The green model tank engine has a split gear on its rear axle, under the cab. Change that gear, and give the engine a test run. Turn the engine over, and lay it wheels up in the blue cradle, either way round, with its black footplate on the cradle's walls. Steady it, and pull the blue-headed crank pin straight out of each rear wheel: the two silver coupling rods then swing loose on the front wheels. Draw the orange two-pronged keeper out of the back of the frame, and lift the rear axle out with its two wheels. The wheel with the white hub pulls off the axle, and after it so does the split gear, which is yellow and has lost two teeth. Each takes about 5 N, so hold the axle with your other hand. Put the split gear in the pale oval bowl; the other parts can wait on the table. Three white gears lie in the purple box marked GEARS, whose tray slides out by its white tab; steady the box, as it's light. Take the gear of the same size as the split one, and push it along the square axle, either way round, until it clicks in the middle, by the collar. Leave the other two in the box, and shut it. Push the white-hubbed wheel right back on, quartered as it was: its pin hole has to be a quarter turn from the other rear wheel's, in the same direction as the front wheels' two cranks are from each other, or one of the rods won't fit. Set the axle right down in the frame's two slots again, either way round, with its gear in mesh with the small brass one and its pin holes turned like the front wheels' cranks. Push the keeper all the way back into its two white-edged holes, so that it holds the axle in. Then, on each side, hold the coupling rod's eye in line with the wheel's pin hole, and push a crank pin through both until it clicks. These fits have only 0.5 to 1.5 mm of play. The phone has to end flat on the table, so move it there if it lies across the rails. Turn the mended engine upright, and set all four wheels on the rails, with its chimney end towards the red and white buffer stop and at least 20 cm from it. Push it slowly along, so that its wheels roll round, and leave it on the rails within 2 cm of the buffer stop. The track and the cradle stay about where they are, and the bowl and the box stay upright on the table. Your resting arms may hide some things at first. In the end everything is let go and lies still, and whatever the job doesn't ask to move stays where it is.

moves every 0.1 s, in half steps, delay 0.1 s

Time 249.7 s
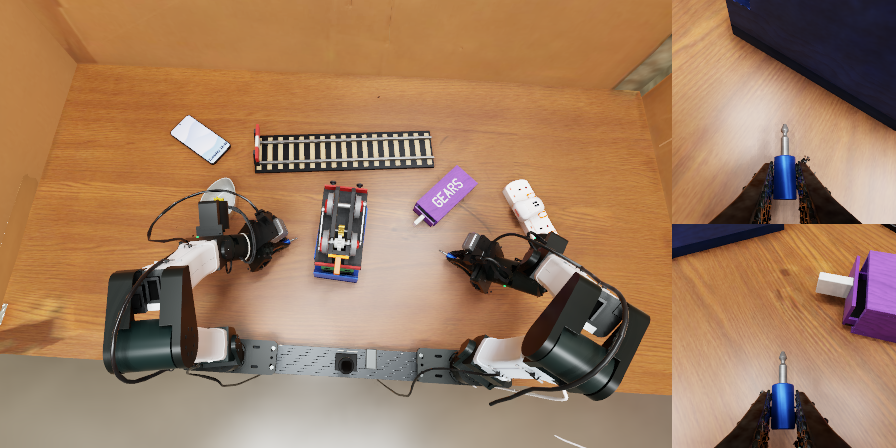C572 R567713299430561538549501587011 L473718308570567525542489410011

R432464498487480505490 L505438509517534494490
R432462500485480504490 L503442504515536494490
R434462500488482503490 L505446505513536493490
R434462500488482503490 L505450505515536492490
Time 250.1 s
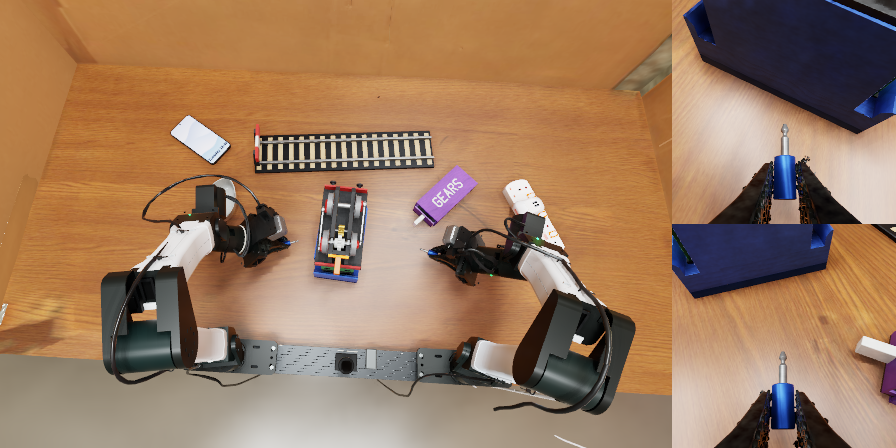C572 R555706299424561525535506593011 L474710305574566509526484405011

R432462500486482502490 L505452505515536492490
R434462500486482502490 L506454503513536492490
R433462502486482502490 L508454503513536492490
R435464502488482503490 L508458503513536492490
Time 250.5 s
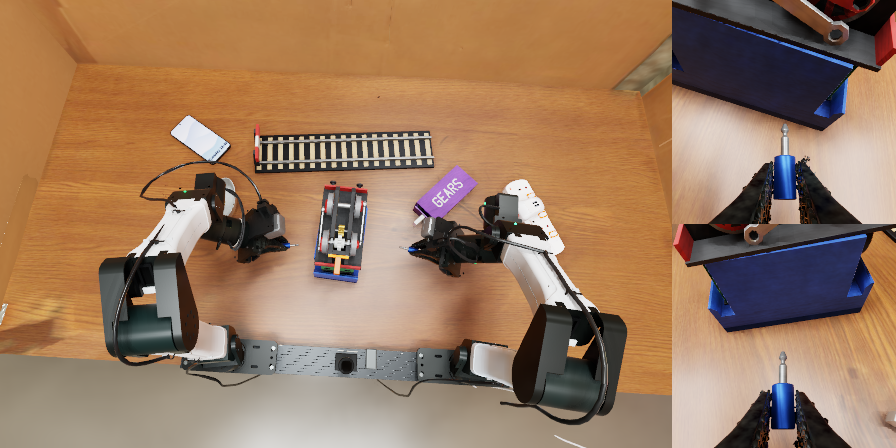C572 R544700299421561512523510597011 L475705302576564495511479403011

R441468501488484503490 L506464503513532493490
R460482499488490501490 L505476507515526494490
R466494502490496501490 L516480504513522495490
R467502504490500501490 L526482501508518497490
